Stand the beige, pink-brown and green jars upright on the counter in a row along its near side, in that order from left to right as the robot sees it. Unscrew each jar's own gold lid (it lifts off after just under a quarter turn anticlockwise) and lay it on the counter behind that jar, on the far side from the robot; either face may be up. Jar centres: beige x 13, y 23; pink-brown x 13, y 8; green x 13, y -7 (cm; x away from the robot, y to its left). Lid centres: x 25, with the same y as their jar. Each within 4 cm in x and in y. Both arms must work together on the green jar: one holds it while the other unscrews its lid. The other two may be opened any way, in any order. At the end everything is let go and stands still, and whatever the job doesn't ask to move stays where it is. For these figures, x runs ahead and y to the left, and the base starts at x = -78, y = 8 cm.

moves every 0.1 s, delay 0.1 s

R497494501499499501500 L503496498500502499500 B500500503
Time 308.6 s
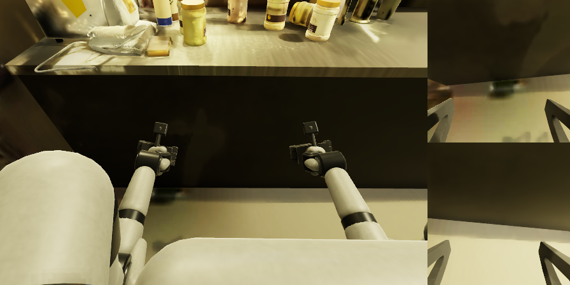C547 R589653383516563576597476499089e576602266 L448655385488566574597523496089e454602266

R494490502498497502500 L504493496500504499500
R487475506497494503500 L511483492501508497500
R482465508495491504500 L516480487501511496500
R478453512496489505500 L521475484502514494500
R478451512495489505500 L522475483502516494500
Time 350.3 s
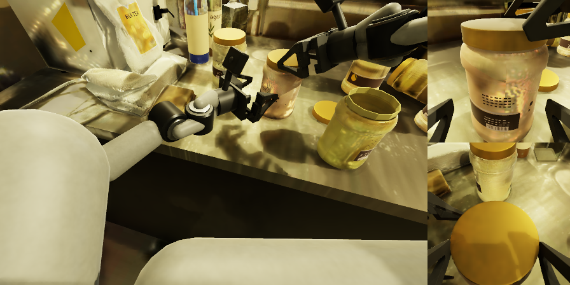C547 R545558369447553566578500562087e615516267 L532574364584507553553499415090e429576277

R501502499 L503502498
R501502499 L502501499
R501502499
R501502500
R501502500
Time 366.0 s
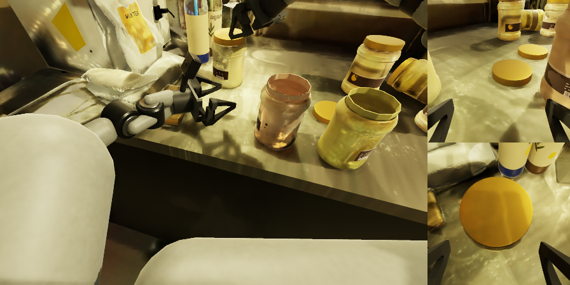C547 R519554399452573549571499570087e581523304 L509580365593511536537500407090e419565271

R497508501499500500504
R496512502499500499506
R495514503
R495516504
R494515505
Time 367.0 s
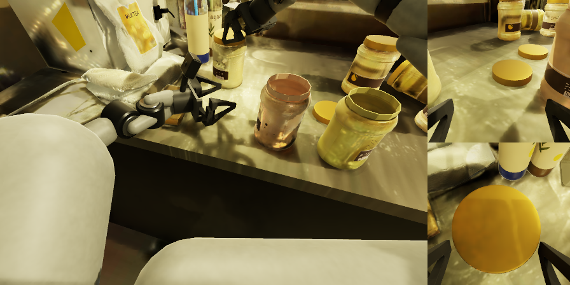C547 R514559404453573549572499570088e575524307 L509580365593511536537500407090e419565271

R492500505
R492501504
R493501503
R495501502
R496501500500499500480
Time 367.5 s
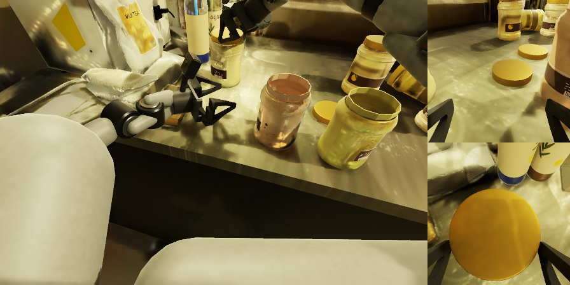C547 R512559406453573549572499570088e571524308 L509580365593511536537500407090e419565271

R497501499500499500480
R498500499500500500482
R499501500500500500482
R499501500500500500482
R499498500
R498496499
R500489498500499500490 L500500501500499499500
R503483498
R508480492501497500490 L500498501501494499500
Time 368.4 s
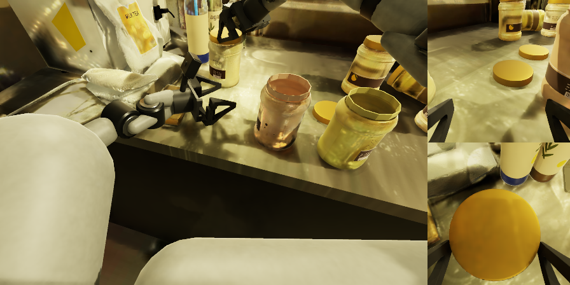C547 R511559406452574548571500571087e571523307 L510580365592511537537500407090e419566271

R514480487501496500490 L500496502501490499500
R518488476500497500490 L501496497501487498500
R517493469500498500490 L499497496501484497500
R513498465 L498499493500483497500
R514502466500500499490 L498498493500483498500
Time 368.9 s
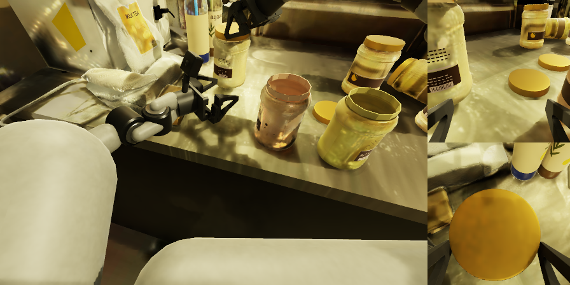C547 R516553393448573545566500575087e583522303 L508576367580506560560500420090e418567268

R511501479e521509492 L500501494500490499500
R510500481e518509493 L502503493500492499500
R507498481 L501503494500490499500e500499499
R506498478 L503502492500492499500e500498500
R507500485 L504500496500494500500
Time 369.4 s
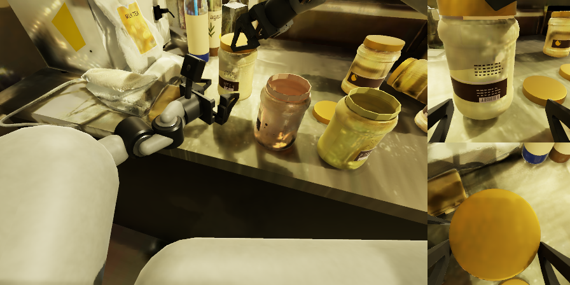C547 R519555381449574544566500575087e594525298 L507576365567505574575499433090e418568267

R506502489 L504497500501494500500
R504503492 L507499499500496499500
R502501495 L506501497
R501502497 L506502498
R501503499 L507502500
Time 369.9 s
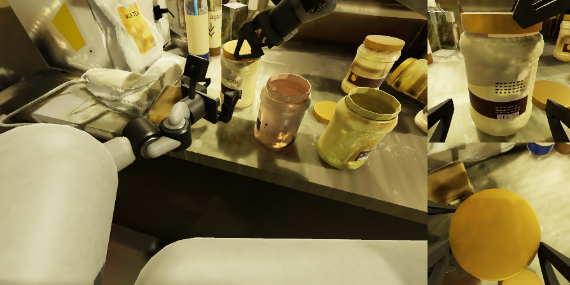C547 R520557377449574545566500575087e597527296 L508574366561503579579499439090e420570268

R500505499 L507503501500500500500
R500505499 L506504501
R501503500 L504507502
R501504500 L504506502
R501503500 L503504500
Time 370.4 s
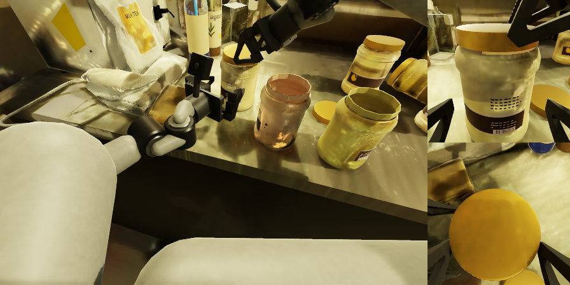C547 R520559377449573545566500575087e598528295 L510573368561502579579499439090e421571269

L503505498
L502506498
R501502500 L502506498
L502506498
L501504499
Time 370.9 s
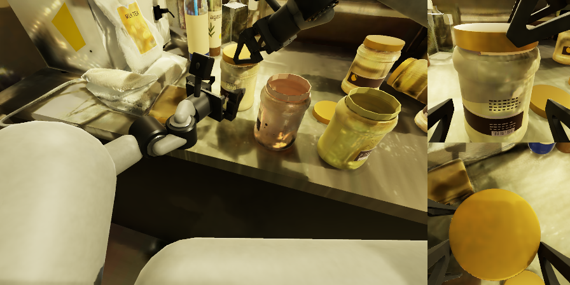C547 R520559377449573545566500575087e598528295 L510574368561502579579499439090e421572269

L501502499
hold
hold
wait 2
L501500502
L503500505
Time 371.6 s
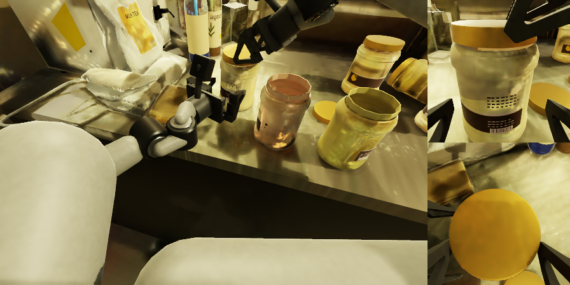C547 R520559377449573545566500575087e598528295 L510575368561503579579499439090e422572270

L506500510
L508498513
L509497514
L510497512500501500500
L509498509
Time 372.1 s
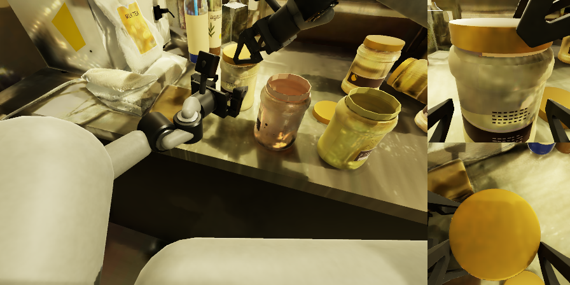C547 R520559377449573545566500575087e598528295 L513575374560504580580499440090e426575273

L507497507e510512503
L505497504e509513500
L503496503
R497500498 L501497501500500499478
R498500498 L501496500501500500478
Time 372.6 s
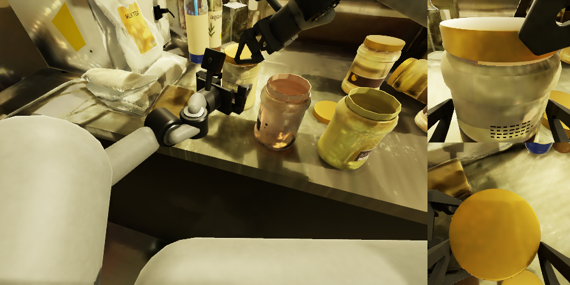C547 R521559377449573546567499575087e599528295 L515576376561504579580500439089e429578275

R498500499 L501496500501501500480
L500497501501500500480
R498500499 L500496500501500499480
R498499499500496500490 L500496500
R499500500500494500490 L500498501
R499500500500489501490 L500498501
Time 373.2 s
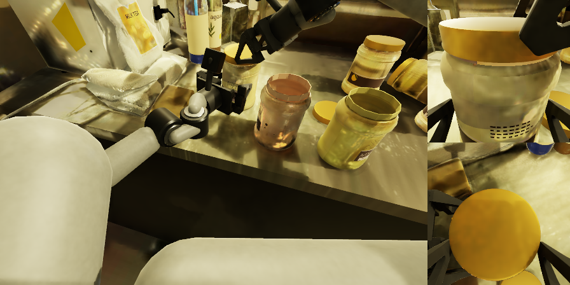C547 R521559377448573544564499577087e599527295 L515576376560504580580500440089e429579274

R500500500499486500490 L500497500
R500500500499482500490 L500498500e505510496
R500500500499481500490 Le505511496
R500500500499480500490 L501499499500502500490
R501499501500480500490 L500499499499504500490
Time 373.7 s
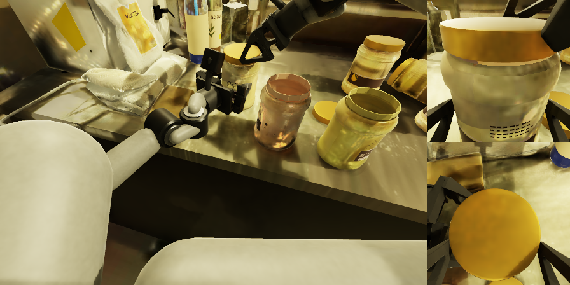C547 R521559379437573527538499593087e598525294 L515576376561504579579500439089e430581274

R499498500500480500490 L499500500500509500490
R498498501500480500490 L498500502500512500490e496497498
R498497502500480500490 L499499502500515500490e495495500
R496497502500480500490 L497500502500516500490
R496497502500480500490 L498498501500518500490
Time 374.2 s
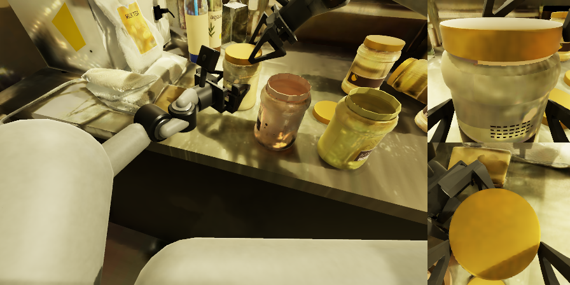C547 R522559379432573502504500600086e594524297 L515576376577504564564499423089e428578274

R495497503501480500490 L497499502500518500490
R495497503501482500490 L498499502500516500490
R495498503501484501490 L498499503500514500490
R496496502500489501490 L499499502500509500490
R496495502500493501490 L499499501500506500490
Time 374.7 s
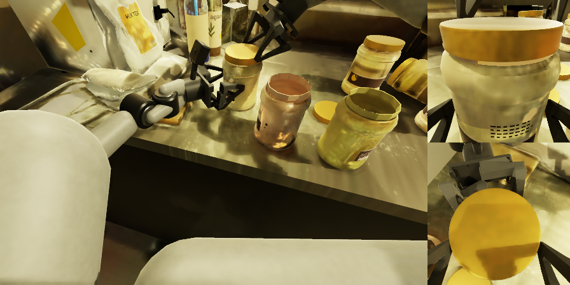C547 R522559380434573483475501597086e587526302 L514576377590504542542500409089e428574278

R497489501501496500490
R496484501
R497485501e495486498
R497484501e495484498
R497485501
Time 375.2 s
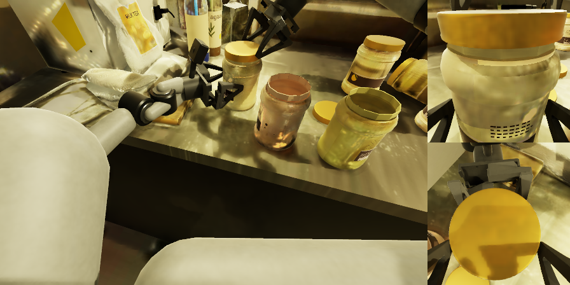C547 R522557380435574480472501596086e584525303 L514576377592504540540500408089e428574278

R498484502
R499486501
R501489501
R501489501
R501488502
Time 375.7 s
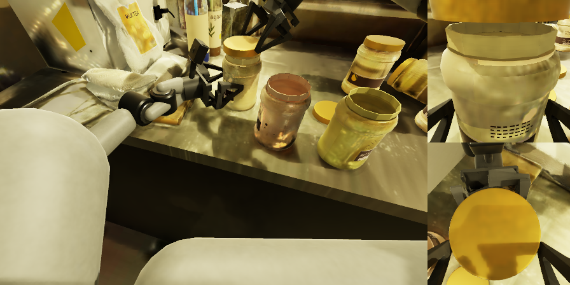C547 R521554380436574480471501596086e583522303 L514576377592504540540499408089e428574278

R501489502e497489498
R500490502e497490498
R500493501
R499493502
R500494502
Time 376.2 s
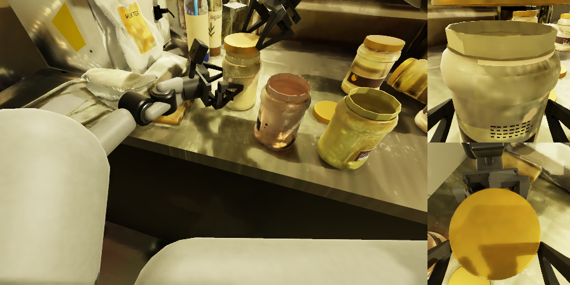C547 R521553380435574480472501596086e582520303 L514576377592504540540499408089e428574278

R500494502
R500495501
R501497501
R501498501
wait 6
R500499500 L500497500
R500498500 L499495499
R497497501500503500490 L494493493
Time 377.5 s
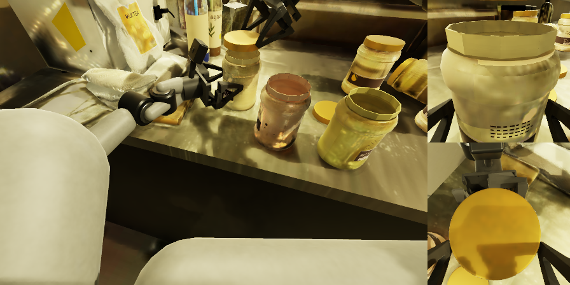C547 R521551381435574481472500596086e582519303 L514575377591504540540499408089e427573277

R495498501500505500490 L492489486501501500490
R492500502500507500490 L487489476501503500490
R490503502499508500490 L483493470500503499490
R492504502499506500490e498493497 L486496474500503499490
R492505501499506499490e498493497 L486500473500503500490
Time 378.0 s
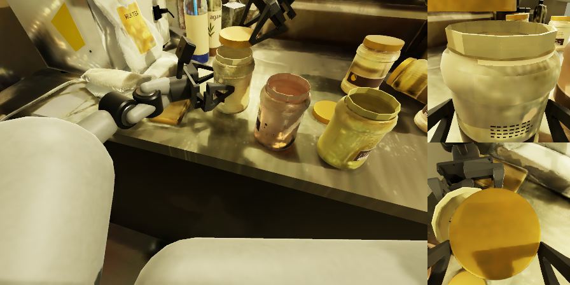C547 R518550382433573488481499598086e582518302 L507572369592504538538500408089e420569271

R492505504500509499490 L484499469500504499490
R491506502499508500490 L485498470500504499490
R492518499499507500490 L487503475499503500490
R494530501499508499490 L490503476499503500490
R497540499498506499490 L495502484
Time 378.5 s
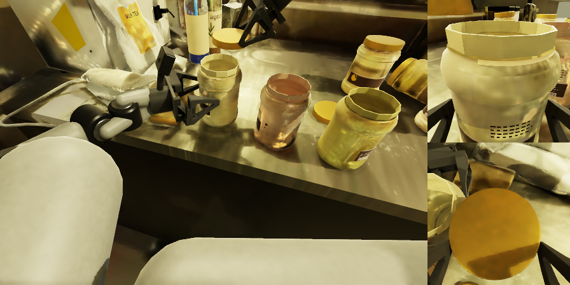C547 R513555385432573500496497600086e583518301 L498573356594505534534500406089e413560262

R500545498497504500490 L500503492
R501541497498503500490 L502502496
R501541497498503500490 L502501496
R499540496499502500490 L502502497
R498541496499502500490 L502502497
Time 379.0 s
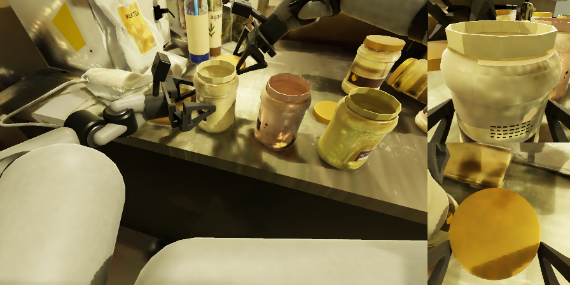C547 R514571385432573503502498600086e585524302 L498574354594505534534499406089e411558260

R499539496 L502502498
R499534496498502500490 L502502498
R499528496 L502502498
R499524496 L502502498
R498516496e502512501 L502502498e500495502
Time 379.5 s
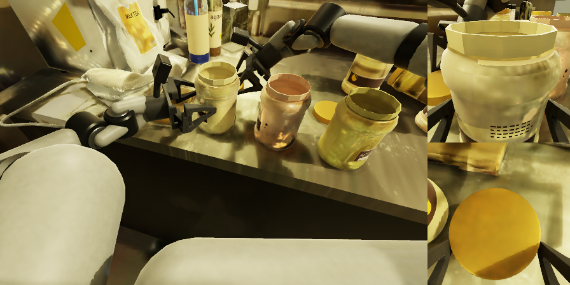C547 R514586385431573504506500600086e587531302 L498575354594505533533500406089e411558260

R498515497e502511501 L502502498e500494503
R498513497499501500490 L501501498
R499513497
R498512497
R498512497 L501501499
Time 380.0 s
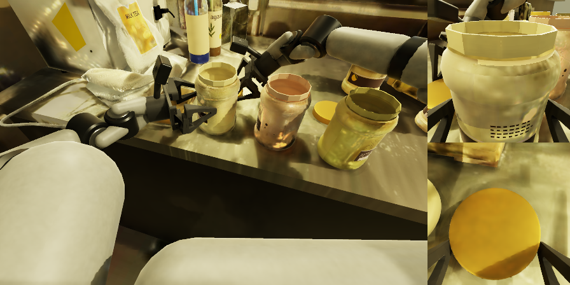C547 R514591385431572505507499600086e587535303 L498575354594504533533500406089e411557260

R498512497 L501502499
R499511497
R500511498
R500509498500500499514 L500500500500500500514
R499507497500500499505
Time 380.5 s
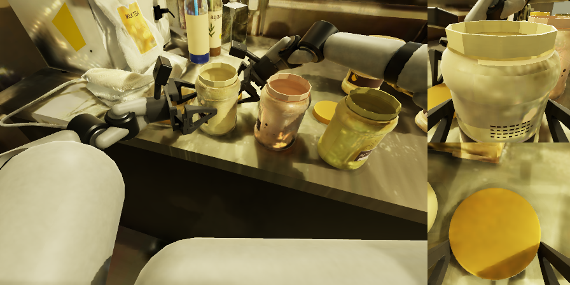C547 R514593385431573505507499600086e587536303 L498576353594504533533500405089e411557260

R499506497
R499505497
R499505496 L500502500
R499504497 L500503500
R499502498 L500503499
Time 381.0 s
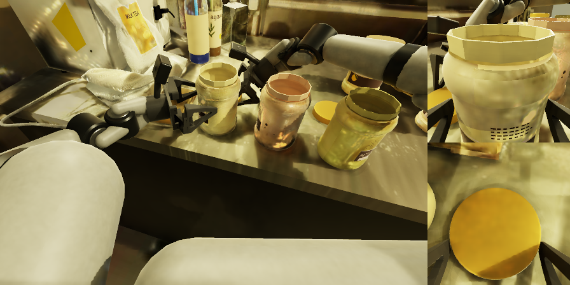C547 R513594384432573505507499600089e587536303 L499575354594503533533501405090e411557260

hold
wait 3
R502500500 L498500499
R505498500 L495500498
R510492499 L488501496
R513486499 L483500495501501499500
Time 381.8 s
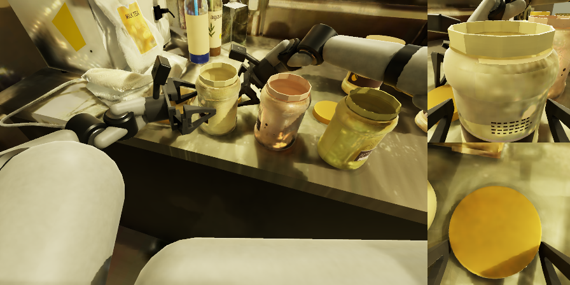C547 R514594384432573505507499600089e587536303 L497576353594504533533500406090e411556260

R512473499 L483501496
R508462500 L483501498501501500500
R504466501 L487502499
R502470502 L490501501501501500500
R501475500 L493499501
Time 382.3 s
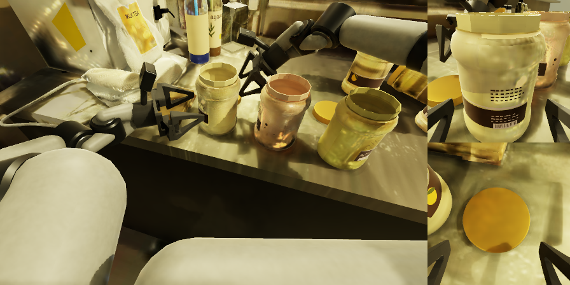C547 R519583383433574505506499600089e590530300 L491578350595504530530499405090e409551258

R500476500 L494498502501501500500
R499476501 L495498502
R499480500500501501500 L494498502502501500500
R500483500 L495497502
R501485501 L496497502
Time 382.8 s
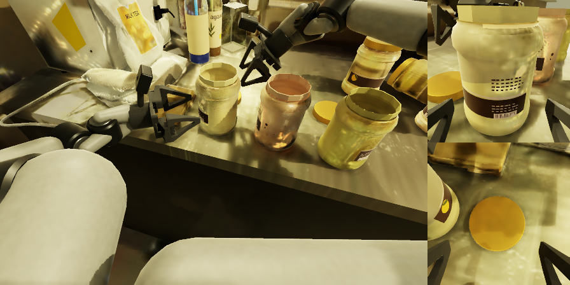C547 R518576383433574505507499600089e590526300 L489579350596504528528499404090e409551258

R501485501 L497497502
R500486500 L496497502
R500486500 L496497502
R499487500 L496497502501501500500
R500490501 L497496502
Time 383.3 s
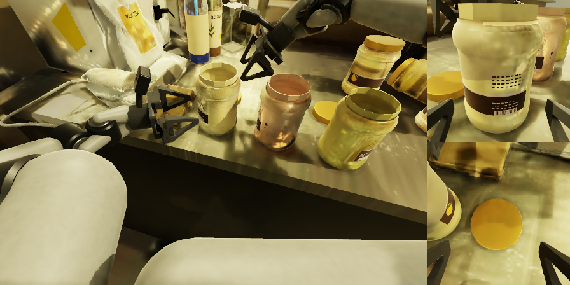C547 R519572383433574506507499600089e590525299 L489580350596504527527499404090e409551258

R500492500 L498495503
R500494500 L498495503
R500494500 L498496503
R500494500 L499497502
R499494500 L499498501
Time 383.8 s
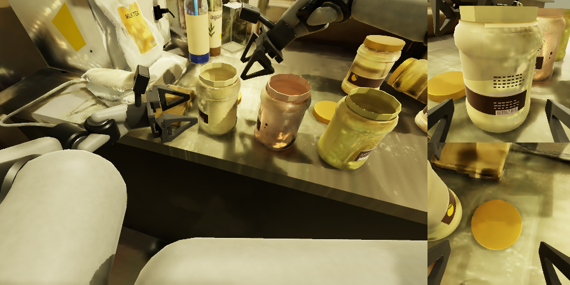C547 R519572383433574506507499600089e590524299 L488579350596503527527500404090e409551258

R499495501
R500497500
R500499500
hold
hold
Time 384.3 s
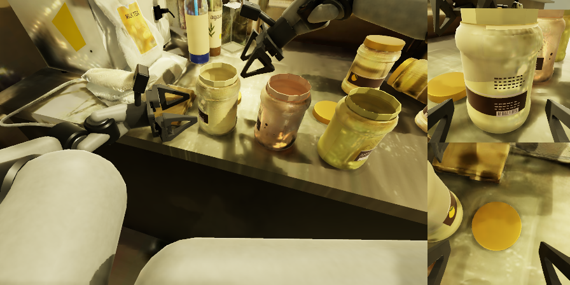C547 R519571383432573506507499600089e590524299 L488579351596503527527500404090e409552258

hold
hold
hold
hold
hold
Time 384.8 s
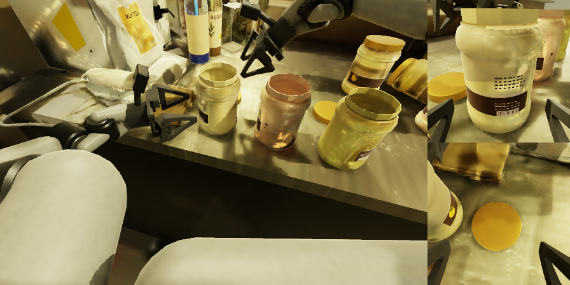C547 R519570383432573506507499600089e590524299 L488579351596503527527500404090e409552258

hold
hold
hold
hold
hold
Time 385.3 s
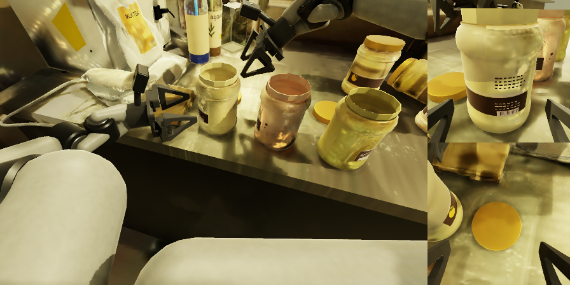C547 R519570383432573506507499600089e590524299 L488579351596503527527500404090e409552258

done
